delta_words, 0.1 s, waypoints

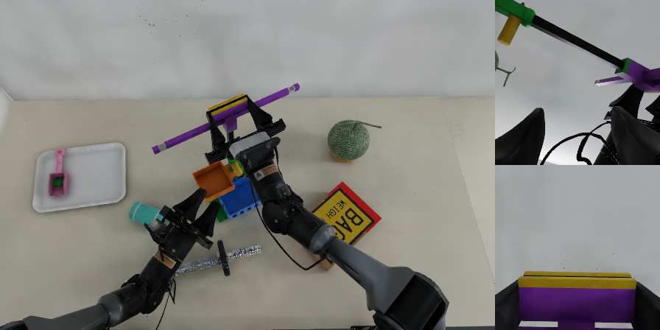R -34 626 416, -46 -19 87, 88 0 47, 76. L -86 768 280, 54 -9 84, -44 -88 19, 51. Camera 1046, 0 90 43, 100 0 0

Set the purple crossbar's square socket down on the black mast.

R down 9 away 1 tipaway 0 close 41 L right 0 tipaway 0 open 1
